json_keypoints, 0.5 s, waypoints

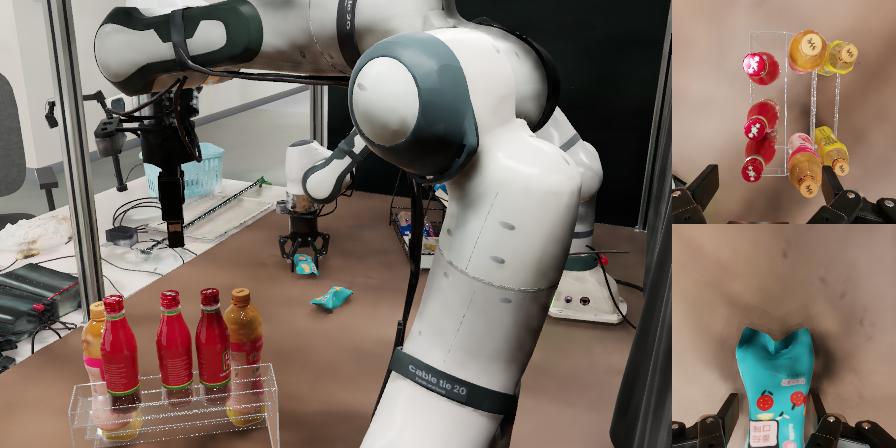R 669 -455 11, 0 0 -100, -79 -61 1, 62. L 461 343 414, 0 0 -100, 60 -80 0, 87. Camera -147 1107 777, 39 -85 -34, -91 -42 0
{"right": {"points": [669.3, -454.0, 131.0, 701.3, -429.4, 10.8, 636.6, -479.6, 11.2]}, "left": {"points": [462.0, 343.0, 534.1, 493.8, 300.4, 413.9, 429.1, 386.1, 414.4]}}

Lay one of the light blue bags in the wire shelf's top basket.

{"right": {"points": [667.2, -453.4, 131.2, 690.9, -434.3, 11.1, 641.8, -472.4, 11.4]}, "left": {"points": [462.1, 343.0, 534.2, 493.8, 300.3, 414.0, 429.2, 386.0, 414.4]}}
